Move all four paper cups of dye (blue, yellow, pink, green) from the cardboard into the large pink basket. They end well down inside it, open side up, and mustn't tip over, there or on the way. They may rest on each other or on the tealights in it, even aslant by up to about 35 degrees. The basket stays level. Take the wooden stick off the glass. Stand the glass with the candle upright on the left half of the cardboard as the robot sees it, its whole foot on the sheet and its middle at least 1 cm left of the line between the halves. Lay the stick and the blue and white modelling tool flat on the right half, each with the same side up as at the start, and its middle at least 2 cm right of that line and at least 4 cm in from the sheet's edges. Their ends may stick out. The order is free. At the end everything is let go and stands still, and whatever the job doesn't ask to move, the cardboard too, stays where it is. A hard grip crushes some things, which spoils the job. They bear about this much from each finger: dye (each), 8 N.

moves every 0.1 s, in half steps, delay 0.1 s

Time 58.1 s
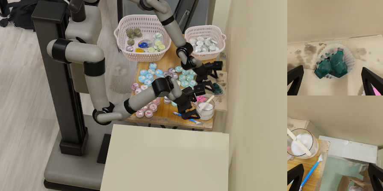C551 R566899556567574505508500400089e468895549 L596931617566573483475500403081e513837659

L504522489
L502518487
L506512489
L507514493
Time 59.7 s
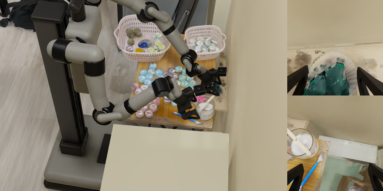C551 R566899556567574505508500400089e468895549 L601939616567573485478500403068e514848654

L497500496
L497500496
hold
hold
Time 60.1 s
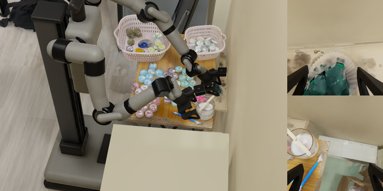C551 R566899556567574505508500400089e468895549 L601939615566573485477500403068e514848654

hold
L496492499
L494486499
L490468502
L492454510502502498500
L494438521503512495500
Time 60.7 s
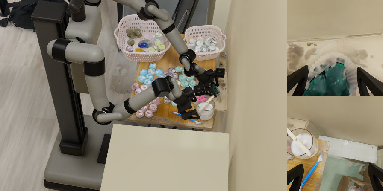C551 R566899556567574505508500400089e468895549 L596938613563576481474498403068e514845657

L498424531503516493500
L495422538501526494500
L492426536499532492500e486432566
L489430541501536492500e481436564
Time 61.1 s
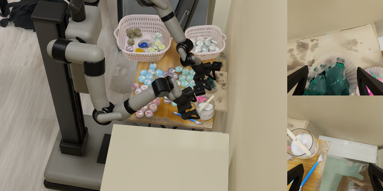C551 R566899556567574505508500400089e468895549 L591928616559576472458498409068e513833665

L488434543501536494500
L487430539501536496500
L483432538501536496500
L473440544501534496500
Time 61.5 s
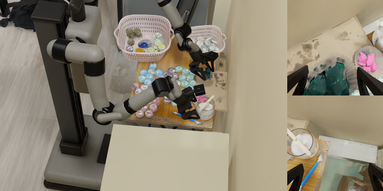C551 R566899556567574505508500400089e468895549 L586918622550575456435498424068e509822676

L466446547499532494500
L460458550499522494500e461466564
L459466552499514494500e460476568
L462476550499510496500
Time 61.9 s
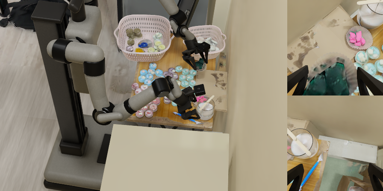C551 R566899556567574505508500400089e468895549 L576911630540575447420499439068e502814685

L459486552499510496500
L456482549499508494500
L454482549499508496500e454488557
L474482533499504496500e464498549
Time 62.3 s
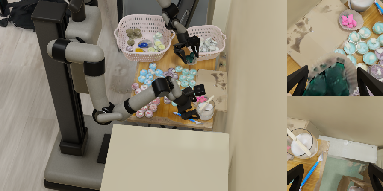C551 R566899556567574505508500400089e468895549 L565911640535575444416499446068e495811694

L475486539497502496500
L454500547500506498500
L440498552500508498500
L474484537499504496500e457500542
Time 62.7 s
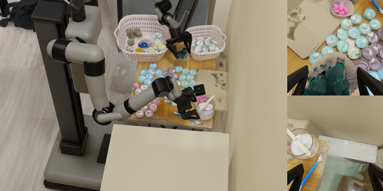C551 R566899556567574505508500400089e468895549 L555911648531576443413498450068e488810703

L477478531497506494500e453504545
L463488541497506496500
L435508559498506502500
L466494539
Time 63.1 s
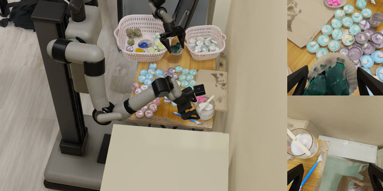C551 R566899556567574505508500400089e468895549 L547910655529575441411499455068e479809710

L473482531497504494500e449502532
L463482533499510492500e437504536
L449492552499506496500
L458508546
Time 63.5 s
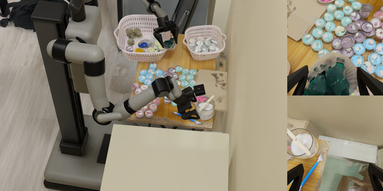C551 R566899556567574505508500400089e468895549 L539908662527574439408501461068e468809715

L464494535498504498500
L459486532495510497500
L449486546497508496500e424504520
L468490536e442506517
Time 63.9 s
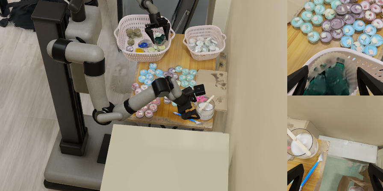C551 R566899556567574505508500400089e468895549 L529910670522575438406499465068e459810718

L466494537498502498500
L445504543498508500500
L444498547500508498500
L466494537
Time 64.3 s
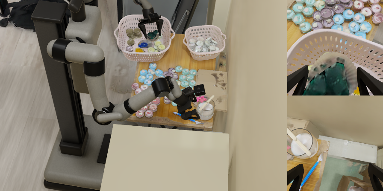C551 R566899556567574505508500400089e468895549 L519910677518575436404498470068e448810720

L479488530499504494500
L478488526497506494500
L479492528
L484492525499502496500
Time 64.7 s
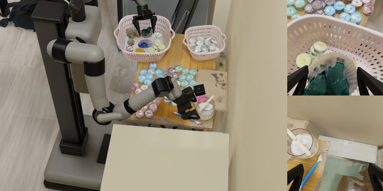C551 R566899556567574505508500400089e468895549 L513910683517574435404498474068e441811720

L487492519e491490498
L492492514e496490499
L483502509498500500500
L477506506
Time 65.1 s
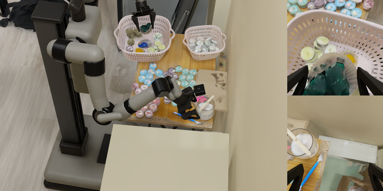C551 R566899556567574505508500400089e468895549 L511908687517575436403501475068e439810720

L490496510500502498500
L490496510
L491496508500502498500
L495496507
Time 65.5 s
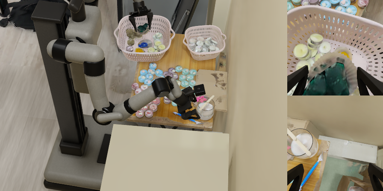C551 R566899556567574505508500400089e468895549 L508909688516575435403500476068e437810719

L501496504
L502496502
L502496502
L502496502
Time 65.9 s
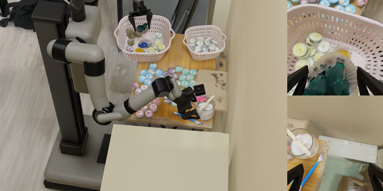C551 R566899556567574505508500400089e468895549 L508909688516575435403500476068e437810719

L500496502
hold
hold
hold
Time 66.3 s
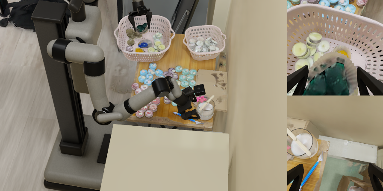C551 R566899556567574505508500400089e468895549 L507909688516575435403500476068e437810719

hold
L498514488500506500500
L494530477500510500500
L492548465500516500500
L488556455498518500500
L489552461500516502500
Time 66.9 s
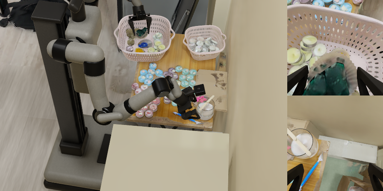C551 R566899556567574505508500400089e468895549 L506915684512574434401501484068e444811720

L489550461500516502500
L490548465500514500500
L488546468498512500500
L492526481498508500500
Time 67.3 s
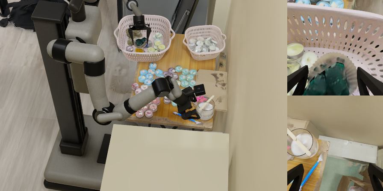C551 R566899556567574505508500400089e468895549 L505924677505574433400501494068e457814721

L497524492
L501524496
L500524498
L499518494e513514506
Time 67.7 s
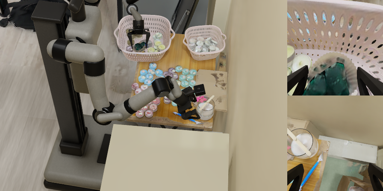C551 R566899556567574505508500400089e468895549 L503929675503574433400501497068e463817721

L502516498e509514506
L498518498
L490520500
L498518500
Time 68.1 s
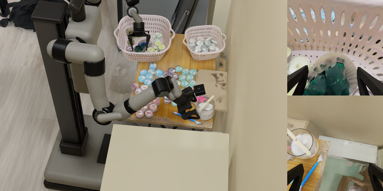C551 R566899556567574505508500400089e468895549 L504932675503574432400501497068e466820722

L502518502
L502512500
L502504498500500500516
L504500497500500500516
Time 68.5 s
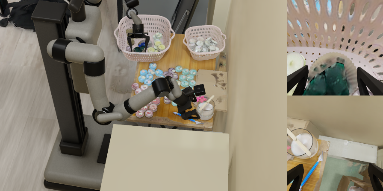C551 R566899556567574505508500400089e468895549 L503935675502574433400500497070e467821722

L504500497500500500511
L504500497
hold
hold
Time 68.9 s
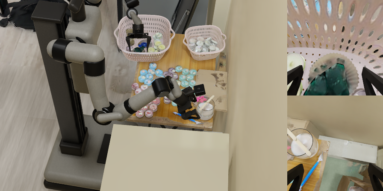C551 R566899556567574505508500400089e468895549 L503935675502574433400500497082e467821722

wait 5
L500490500
L500482500
L500458500
L503440504
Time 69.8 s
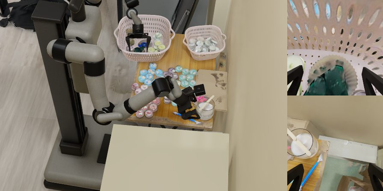C551 R566899556567574505508500400089e468895549 L502934674501574432400500498082e466820722

L509418502
L504408501
L520414486502494498500
L534428475504490499500
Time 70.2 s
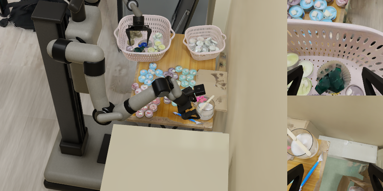C551 R566899556567574505508500400089e468895549 L503919674501574433400500497082e454813722

L543454458504488501500
L554470450502486500500
L545486455502488500500
L548490451504490499500
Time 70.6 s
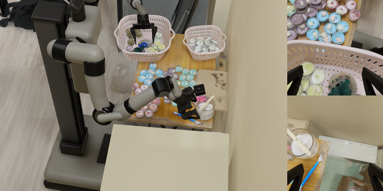C551 R566899556567574505508500400089e468895549 L511912667506576435401498488082e450811721

L551492446504488499500
L554492439502488498500
L550496442502488500500
L551498444504488501500
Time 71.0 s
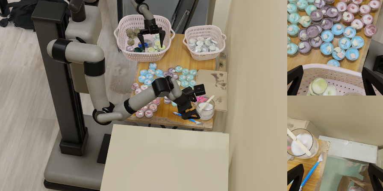C551 R566899556567574505508500400089e468895549 L522910657513577438402499479082e460813721

L546500443505488503500
L544500441503488504500
L544502443503486504500
L545504447504486501500e563532488
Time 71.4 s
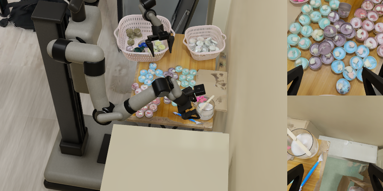C551 R566899556567574505508500400089e468895549 L533909645518578441405499469082e472816719

L548504449505486503500e563534487
L541506446503486506500
L536508443503488506500
L548506449504488501500
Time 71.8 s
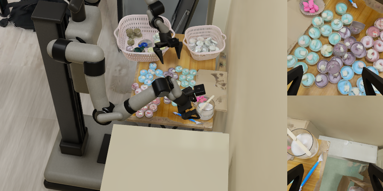C551 R566899556567574505508500400089e468895549 L543910635523580445409498460082e485822715

L549502446504488501500
L545504447505486503500
L545510447505484503500
L545516447505484503500
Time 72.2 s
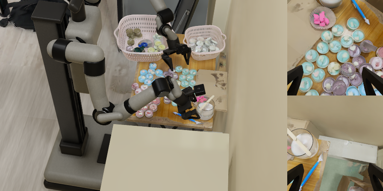C551 R566899556567574505508500400089e468895549 L554910625528581449413499450082e496828708

L540520450505486503500
L538528450505484503508
L536536455507482503508
L531540458507484505505
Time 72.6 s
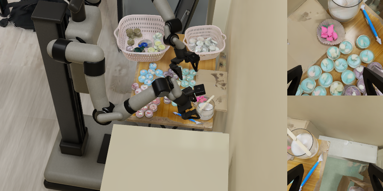C551 R566899556567574505508500400089e468895549 L563914615533583455420500440087e505835698

L515526473503492504500
L513520479502492502500
L516522487504490501500
L517524483504490501500
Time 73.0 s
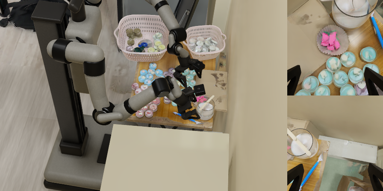C551 R566899556567574505508500400089e468895549 L568919610535585460425500434089e510841690

L509520482503492504500e512500465
L508516488502494502500e509490470
L509508494
L517494491502496498500
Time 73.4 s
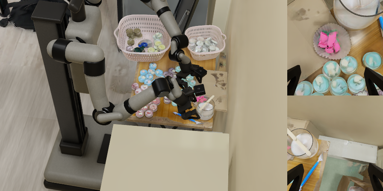C551 R566899556567574505508500400089e468895549 L568926608534587464428499430089e512843684

L517496491502494498500
L515500491
L513500492502496498500
L511498496
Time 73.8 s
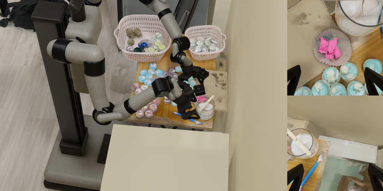C551 R566899556567574505508500400089e468895549 L571926605535587465431499428089e513843681

L508494499
L508490501e501482494
L507490503e499484496
L506490501
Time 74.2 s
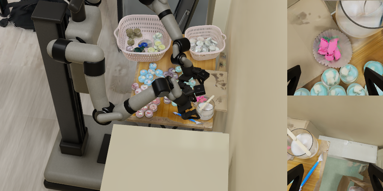C551 R566899556567574505508500400089e468895549 L571927605536587466432499427089e514842679

L504494499
L502494500
L502494500
hold
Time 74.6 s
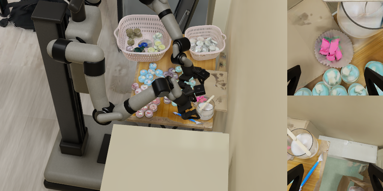C551 R566899556567574505508500400089e468895549 L572927605536587466431500427089e514841679

hold
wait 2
L505512493500504500500
L512524486500510500500
L515536481500512500500
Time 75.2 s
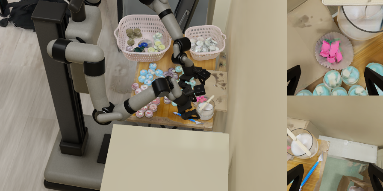C551 R566899556567574505508500400089e468895549 L573927605536586465430500428089e514842678

L511540480498510502500
L503542483498508502500
L500528488e502504475
L500522488e502500477
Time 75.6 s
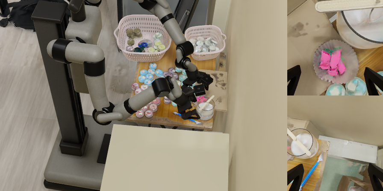C551 R566899556567574505508500400089e468895549 L576933602535586463426501433089e515844673

L499522492
L504512489
L502514489
L501514492
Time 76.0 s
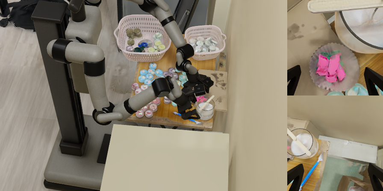C551 R566899556567574505508500400089e468895549 L577935601535586463426501433089e515845670

L499518494
L497520492
L497518494
L495514495500502502486
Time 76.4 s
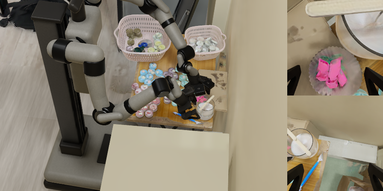C551 R566899556567574505508500400089e468895549 L578937600535586463426501433089e515846668

L495508497500502502486e500498490
L496508499500500502491
L494508499
L492508499
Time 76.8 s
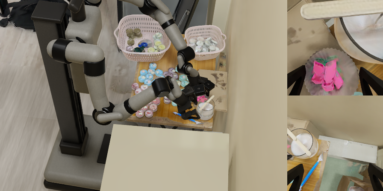C551 R566899556567574505508500400089e468895549 L579938599535586462426501433075e515846666

L496504501
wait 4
L498500500500500502505
L498500500500500502505
hold
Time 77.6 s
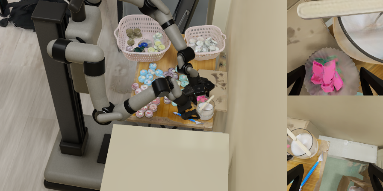C551 R566899556567574505508500400089e468895549 L578938599535586462425501433077e515847666

hold
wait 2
L500498502500500500496
hold
hold
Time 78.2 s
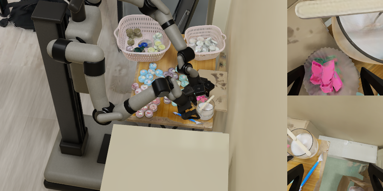C551 R566899556567574505508500400089e468895549 L578938599534586462425501433077e515847666

hold
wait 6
L500498500500500500505
L500498500500500500505
hold
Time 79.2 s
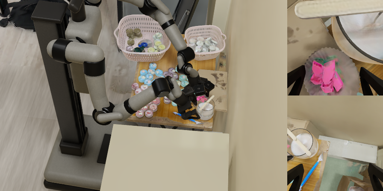C551 R566899556567574505508500400089e468895549 L578938599534586462425500433077e515847666

hold
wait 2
L500498500500500500495
L500498500500500500495
hold
